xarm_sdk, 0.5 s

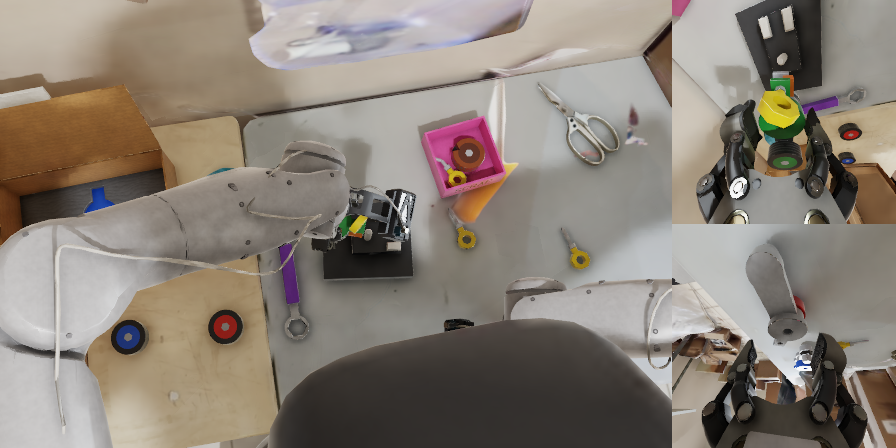R 197 -267 59, -5 -21 -98, 98 -18 -1, 78. L 415 2 127, 8 -14 -99, -93 35 -12, 61. Camera 183 36 1088, 23 -4 -97, -16 -99 0
right.set_servo_cartesian([197.1, -266.8, 59.0, -179.1, 12.4, 79.5])
right.set_gripper_position(548)
left.set_servo_cartesian([415.1, 1.8, 127.2, -173.1, -5.8, -111.5])
left.set_gripper_position(429)

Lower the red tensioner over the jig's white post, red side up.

right.set_servo_cartesian([200.2, -266.1, 46.7, -179.4, 12.6, 79.8])
right.set_gripper_position(550)
left.set_servo_cartesian([425.0, 64.1, 143.8, -167.4, -1.3, -124.1])
left.set_gripper_position(144)
